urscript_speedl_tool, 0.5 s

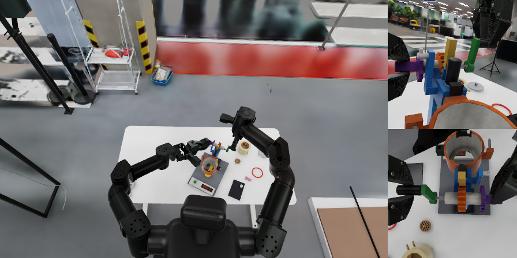R 259 1129 630, -11 97 -20, 45 23 86, 17. L 125 1184 702, 80 34 50, -18 92 -35, 16. Camera 1399, 2 83 56, 100 -2 0

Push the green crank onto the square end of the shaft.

speedl(in_tool([0.002, 0.000, 0.000, -0.01, 0.00, 0.00]), a=5) # right
rq_move(255) # right
speedl(in_tool([-0.001, 0.000, 0.000, 0.00, 0.00, 0.00]), a=5) # left
rq_move(255) # left
